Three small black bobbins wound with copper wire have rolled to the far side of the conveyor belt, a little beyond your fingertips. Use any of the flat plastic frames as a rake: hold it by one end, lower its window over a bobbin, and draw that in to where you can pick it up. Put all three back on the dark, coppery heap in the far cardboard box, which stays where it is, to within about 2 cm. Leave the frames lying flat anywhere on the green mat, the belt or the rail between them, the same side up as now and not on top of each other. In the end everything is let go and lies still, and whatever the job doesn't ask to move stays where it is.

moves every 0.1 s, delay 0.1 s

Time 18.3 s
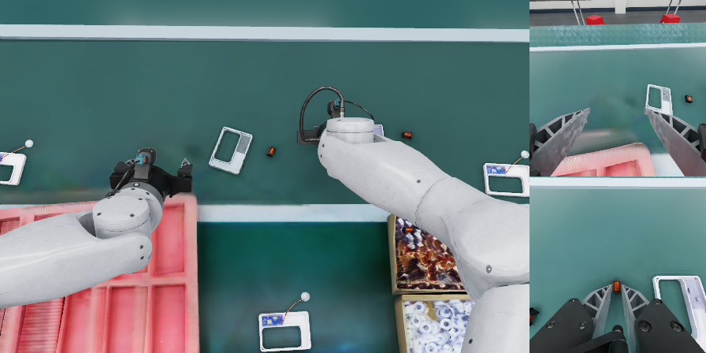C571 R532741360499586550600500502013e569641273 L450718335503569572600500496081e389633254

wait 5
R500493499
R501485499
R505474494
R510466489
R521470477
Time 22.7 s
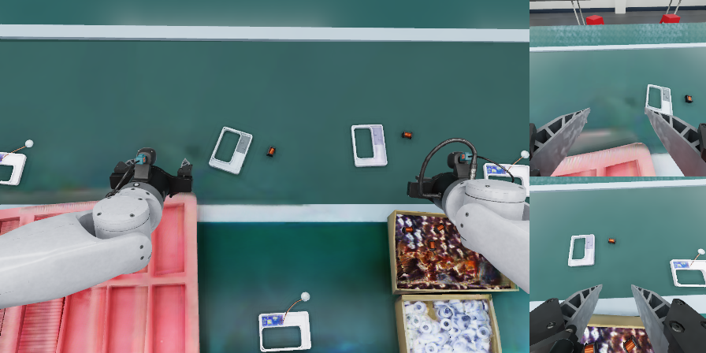C571 R579723329503587550600500494044e608624238 L450718335503569572600500496081e389633254

R489523560500503499500
R489523554500503499500
R491518536500502500500
R493512522500501500500
R497507509
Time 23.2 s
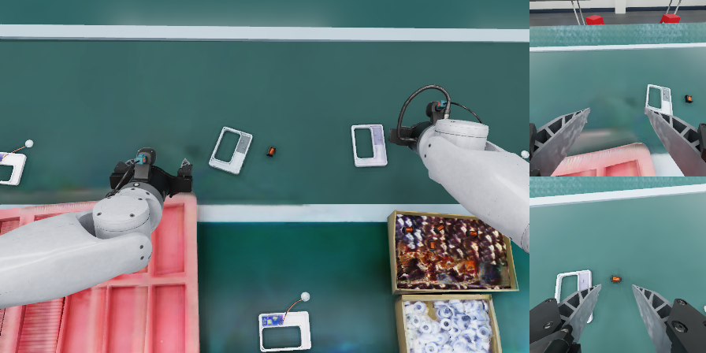C571 R576732355506586550599500488046e592632261 L450718335503569572600500496081e389633254

R498502503
hold
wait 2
R500508502
R500516504
R500520504500500499492
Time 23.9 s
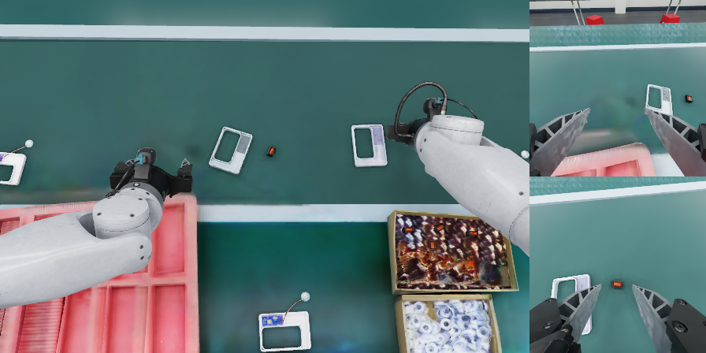C571 R576736358506587550599501487046e588634263 L450718335503569572600500496081e389633254

R500519504500500499492
R500511502500500499460
R500504500500500499461
R500500501500500500477
R501500501500500500482
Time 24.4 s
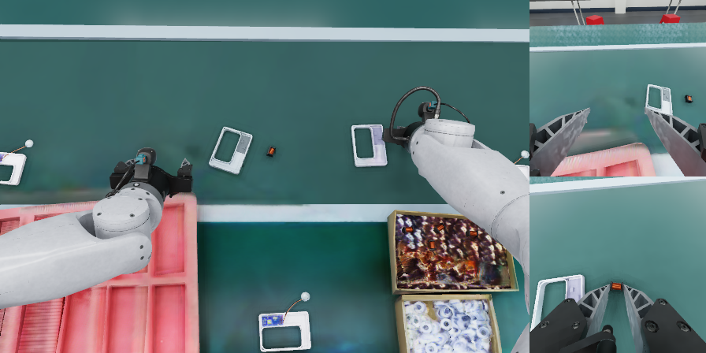C571 R576740359506587550599500487019e585638265 L450718335503569572600500496081e389633254

R500501500500500500482
R500501499500500500482
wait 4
R500493499
R501485498
R503472493
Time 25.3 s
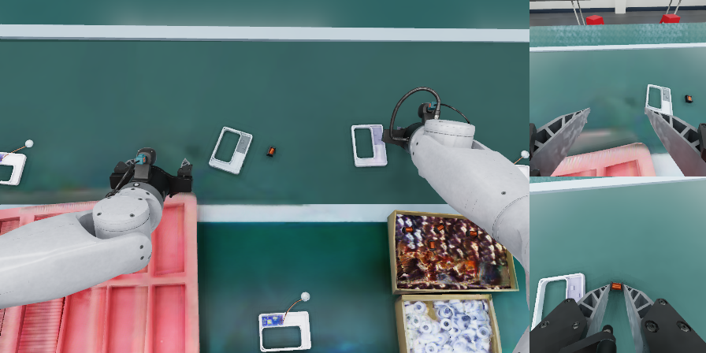C571 R576740358506587549599500487019e587637264 L450718335503569572600500496081e389633254

R506464487
R510467471
R514472458
R518476445
R519476441
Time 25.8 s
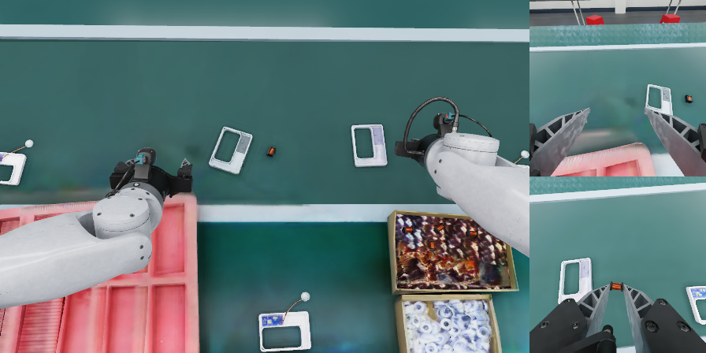C571 R578726343506587549599499488019e600627251 L450718335503569572600500496081e389633254

R519481438
R520485436
R520491435
R520496435
R517501444
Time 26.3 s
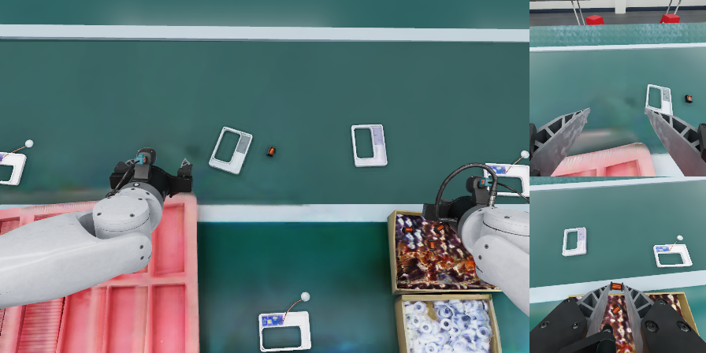C571 R585719311506586550599499489019e613623221 L450718335503569572600500496081e389633254

R513505454
R508515472
R504524486
R502523495
R500519498
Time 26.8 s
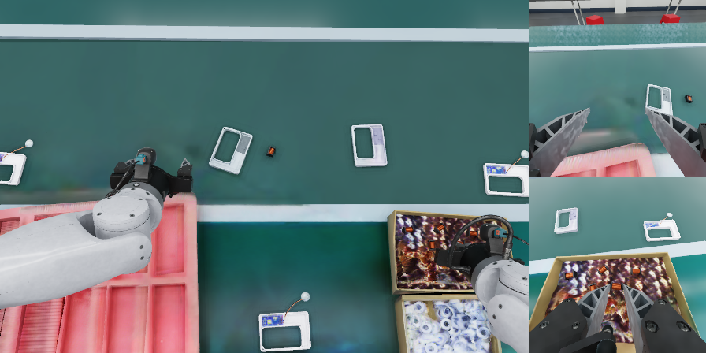C571 R589725295506586550599500487019e614623206 L450718335503569572600500496081e389633254

R500510500499499500514
R500503499499499500514
R501500500500500500511
hold
hold
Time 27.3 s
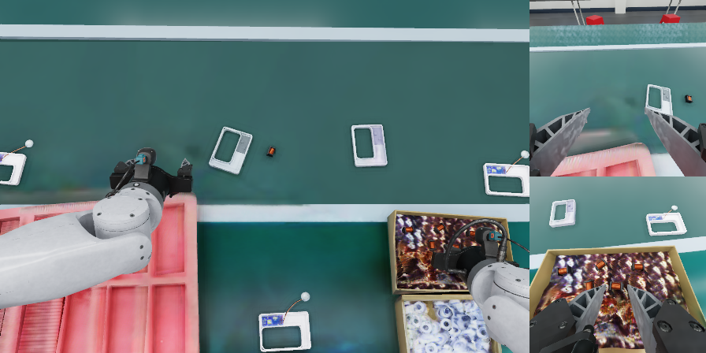C571 R589728295506587549599500487032e614624209 L450718335503569572600500496081e389633254

hold
R498493502
R496486503
R486482509
R478481514
R460487522501499500508
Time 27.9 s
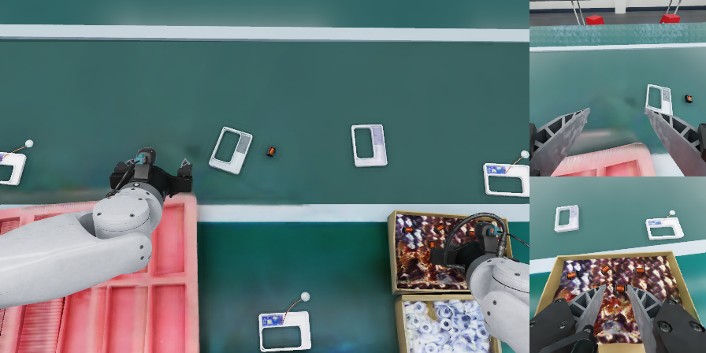C571 R586724297507587549599500486032e614624211 L450718335503569572600500496081e389633254

R448493529501499500508
R437497532500498500509
R436499534501498500506
R435504534501497500505
R435508532
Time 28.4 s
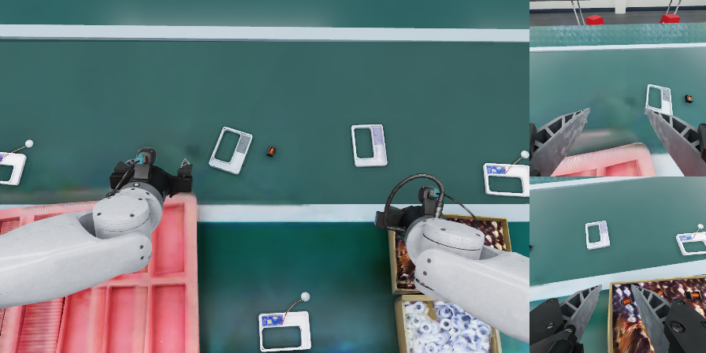C571 R562721312508586550599500484044e608625237 L450718335503569572600500496081e389633254

R435510532500498500500
R435512531
R435514530499499500500
R435514530
R435513531
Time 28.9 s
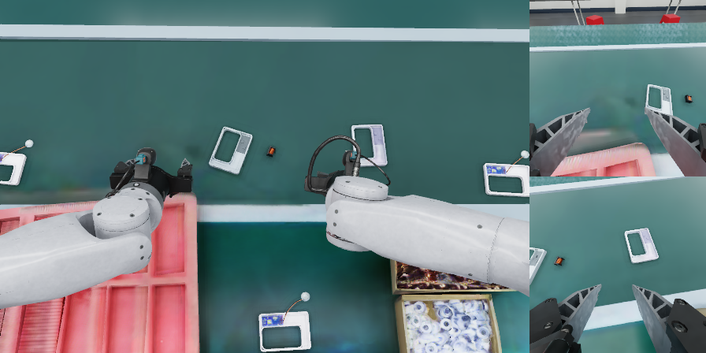C571 R529727332508587549599500484046e584632266 L450718335503569572600500496081e389633254

R436513530500500500500
R441512526
R445511522
R461508515
R473505509
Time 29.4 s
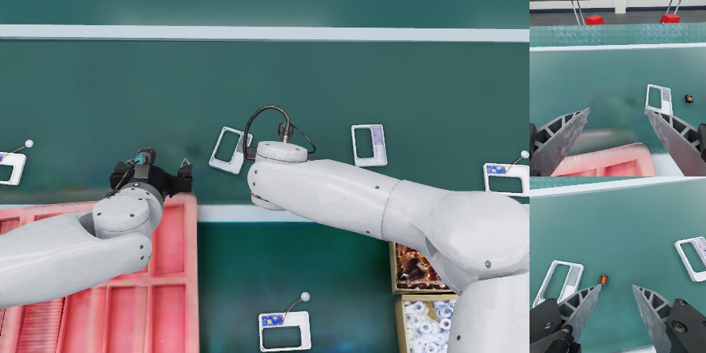C571 R506732345508587549599500483046e561639277 L450718335503569572600500496081e389633254

R488503504
R494501500
R499501499
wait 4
R500508501
R500516503
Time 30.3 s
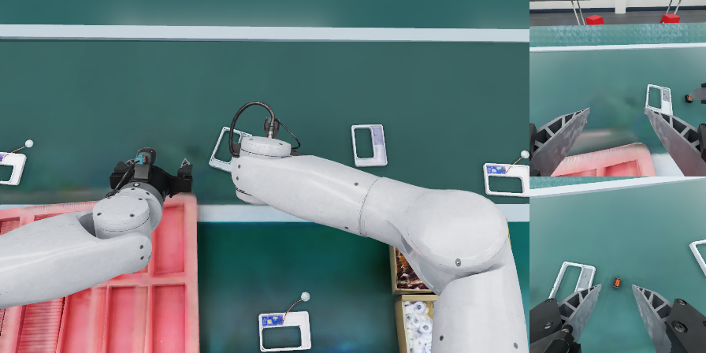C571 R501734347508587549599500484046e555642277 L450718335503569572600500496081e389633254

R501519504500500499489
R501518504500500499489
R501511502500500500460
R501504500500500500464
R501500500501500499480
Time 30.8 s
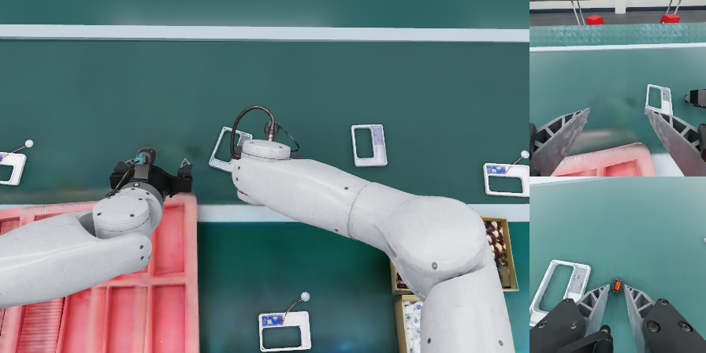C571 R502741349508587549599500483017e551645277 L450718335503569572600500496081e389633254

R501500501501500499488
R500500500500500500488
R500500500500500500488
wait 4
R502492500
R502484499
R508472498
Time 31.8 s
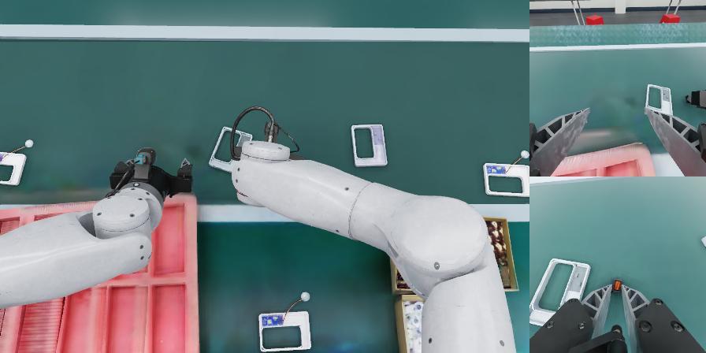C571 R502739348509587549599500484013e553644276 L450718335503569572600500496081e389633254

R514465495
R531471489
R543481483
R559487475
R565486471
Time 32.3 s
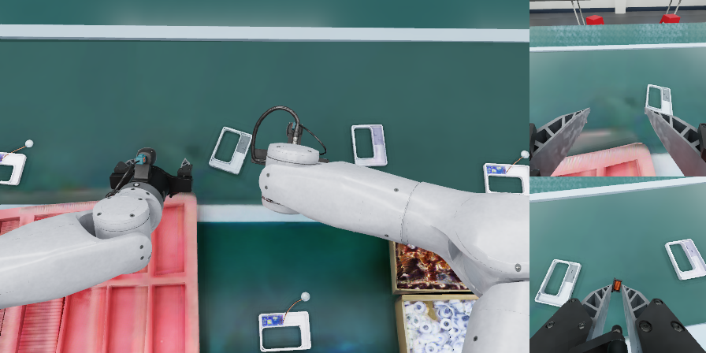C571 R514727341508587549599500484013e570636273 L450718335503569572600500496081e389633254

R568486470
R568486470
R568487469
R568487468
R568487468
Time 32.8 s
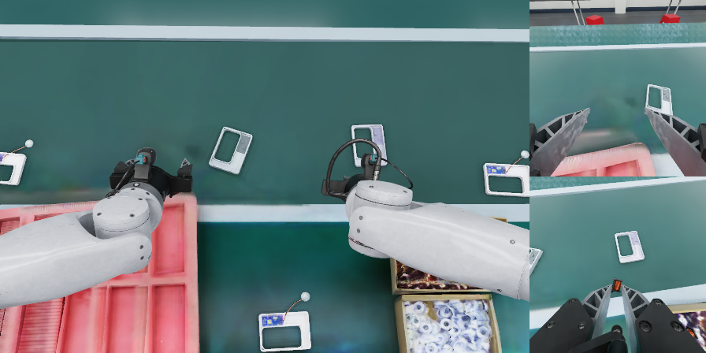C571 R546721324508586550599500485013e598628253 L450718335503569572600500496081e389633254

R568487468
R568490467
R568492467
R568495467500503500490
R568497467500503500490
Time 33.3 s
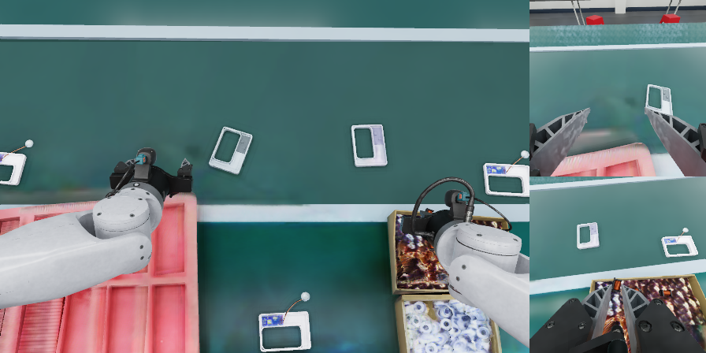C571 R577717306507587550599500486013e613623220 L450718335503569572600500496081e389633254

R556502472500503501490
R547506477500504500490
R527519486
R513530492
R502528496
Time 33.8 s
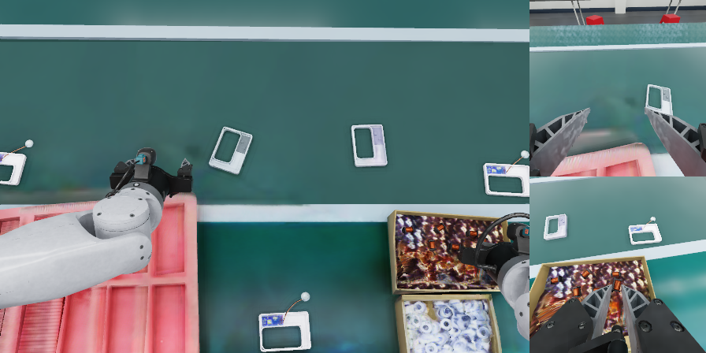C571 R598721295509586550598500483013e614623199 L450718335503569572600500496081e389633254

R500521498
R499511500500499500514
R499504500500499500514
R500501499499500500511
hold
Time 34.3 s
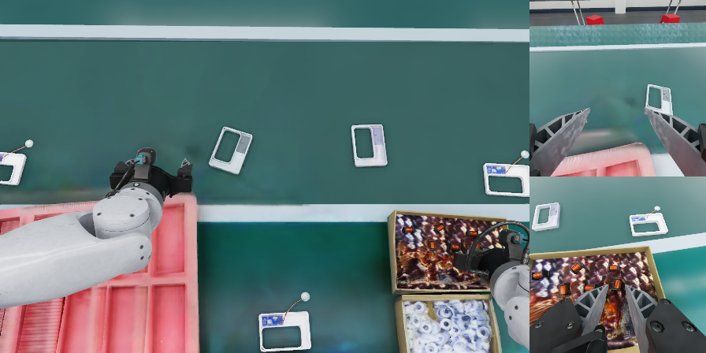C571 R599728294509587549599500483026e614623204 L450718335503569572600500496081e389633254

hold
hold
R500494501
R500487501
R499472497501500501514
R499461492501500501514
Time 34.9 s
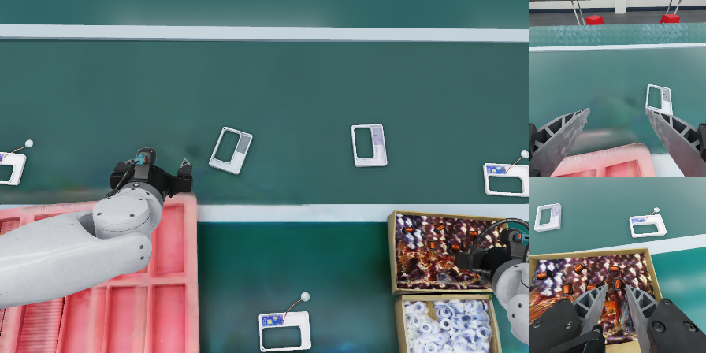C571 R598725294508587549599500484029e614623201 L450718335503569572600500496081e389633254

R500458485501501500539
R499460480501501500533
R500471483501501500530
R501481489501501500515
R500492495501501500507
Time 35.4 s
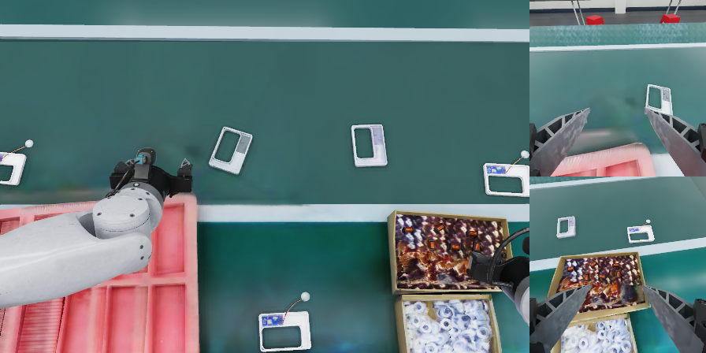C571 R597708286508587549599500484079e610623184 L450718335503569572600500496081e389633254

R500497498
hold
hold
hold
hold
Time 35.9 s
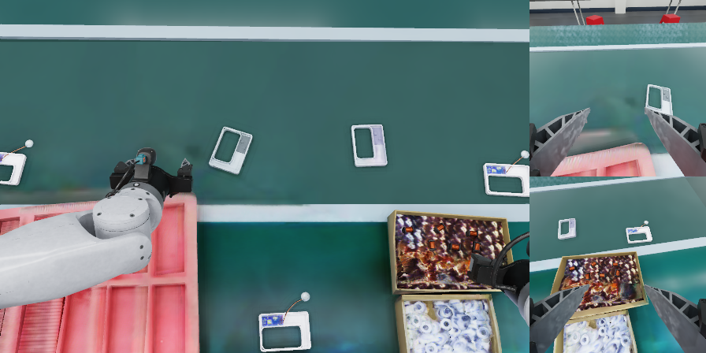C571 R597706285509586549599500483082e609623182 L450718335503569572600500496081e389633254

hold
hold
hold
hold
hold
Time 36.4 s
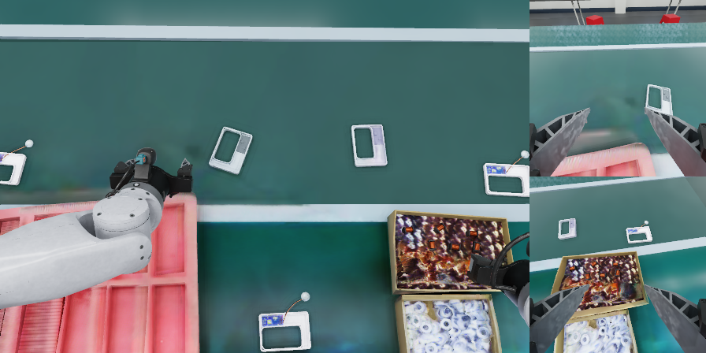C571 R597706285509586550599500483082e609623182 L450718335503569572600500496081e389633254

hold
hold
hold
hold
hold
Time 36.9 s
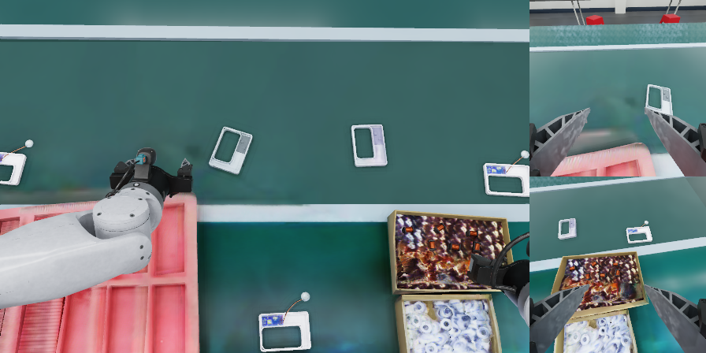C571 R597706285509586549599500483082e609623182 L450718335503569572600500496081e389633254

done
